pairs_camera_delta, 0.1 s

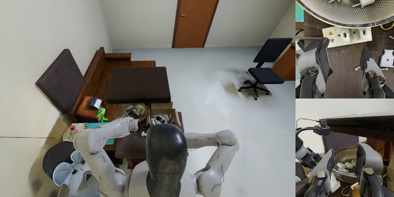R 65 158 999, -73 -67 13, 60 -54 59, 31. L -140 229 1102, -9 20 98, 100 1 9, 42. Camera 1078, -2 -66 -75

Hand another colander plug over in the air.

R: position x=+4 y=+2 z=+1 rotation rx=-1.0 ry=-0.5 rz=+1.7 grip=+1 | L: position x=-5 y=-13 z=-9 rotation rx=-1.4 ry=+2.2 rz=+8.7 grip=+1
